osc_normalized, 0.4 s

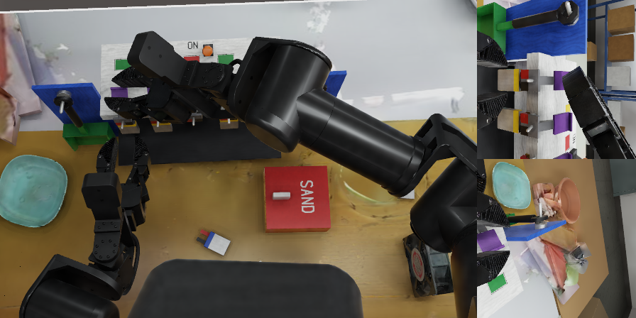R 456 187 272, 27 77 -57, 94 -34 -1, 29. L 389 190 184, 91 1 -42, 1 -100 0, 33. Camera 96 1 1104, 27 -1 -96, -4 -100 0

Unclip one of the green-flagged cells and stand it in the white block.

[-0.001, 0.001, 0.003, -0.008, -0.008, -0.003, 1.00, 0.125, -0.002, -0.030, -0.004, 0.001, 0.003, 0.14]
